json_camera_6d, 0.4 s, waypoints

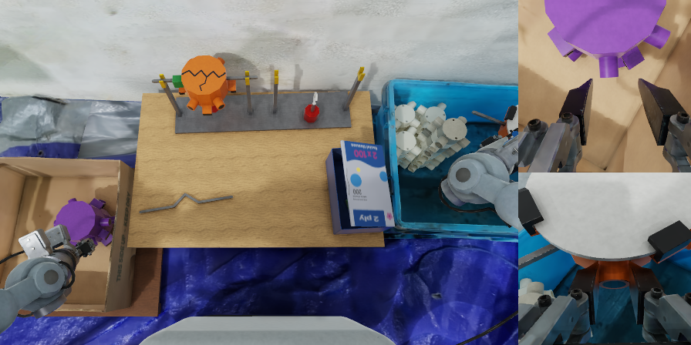R 606 -64 876, 68 -25 69, 54 80 -24, 23. L -465 194 967, -17 -4 98, 88 -46 13, 38. Camera 1184, -2 -28 -96
{"right": {"position": [0.606, -0.064, 0.876], "rotation": [0.494, -0.540, -0.682, 0.542, 0.804, -0.244], "gripper": 0.023}, "left": {"position": [-0.465, 0.194, 0.967], "rotation": [-0.448, -0.887, -0.113, 0.878, -0.460, 0.131], "gripper": 0.038}}

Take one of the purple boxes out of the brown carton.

{"right": {"position": [0.693, -0.039, 0.917], "rotation": [0.650, -0.355, -0.672, 0.221, 0.934, -0.279], "gripper": 0.000}, "left": {"position": [-0.466, 0.201, 0.970], "rotation": [-0.491, -0.862, -0.126, 0.852, -0.505, 0.141], "gripper": 0.038}}
